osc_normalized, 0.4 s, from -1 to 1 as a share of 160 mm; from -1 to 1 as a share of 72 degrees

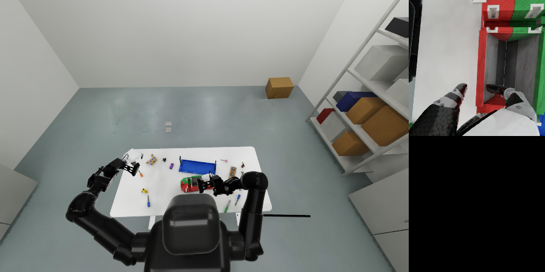R 361 -64 81, -21 31 -93, 97 16 -16, 25, tips -1 125 193, 0 170 211, -15 121 160, -37 126 155, -59 132 151. L 512 375 184, 19 -9 -98, 89 -41 21, 30, tips 5 104 200, 7 168 213, 18 115 159, 40 119 155, 62 123 151. Camera -51 -45 1141, 63 -3 -77, -3 -100 2

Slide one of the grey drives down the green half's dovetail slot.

[0.024, -0.499, 0.073, -0.069, 0.013, -0.221, 0.04, 0.001, -0.039, 0.013, 0.008, 0.048, -0.002, 0.000, 0.000, 0.000, 0.000, 0.000, 0.000, 0.000, 0.000, 0.000, 0.000, 0.000, 0.000, 0.000, 0.000, 0.000, 0.31, 0.000, 0.000, 0.000, 0.000, 0.000, 0.000, 0.000, 0.000, 0.000, 0.000, 0.000, 0.000, 0.000, 0.000, 0.000]
